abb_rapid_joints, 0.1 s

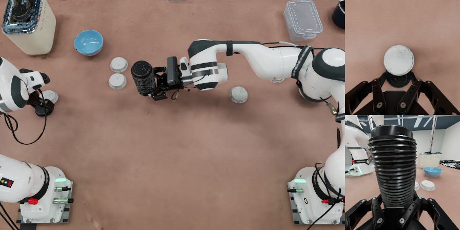R joints -6 95 79 -99 56 186 -151, 409 151 80, -1 97 -26, 100 1 -1, 84. L joints -19 7 28 -164 -10 170 34, 335 607 10, -1 1 -100, -25 -97 -1, 77. Camera -97 15 1034, 36 1 -93, 0 -100 -1
T_ROB_R: MoveAbsJ [-5.6,95.0,78.9,-98.6,56.2,185.7,-151.0], vmax, fine, tool0;
T_ROB_R: g_MoveTo 84.3;
T_ROB_L: MoveAbsJ [-19.0,7.0,27.8,-164.5,-9.9,169.6,33.7], vmax, fine, tool0;
T_ROB_L: g_MoveTo 76.8;

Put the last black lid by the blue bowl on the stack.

T_ROB_R: g_MoveTo 73.2;
T_ROB_L: MoveAbsJ [-19.6,-4.6,38.2,-170.6,16.1,166.0,17.4], vmax, fine, tool0;
T_ROB_L: g_MoveTo 36.7;
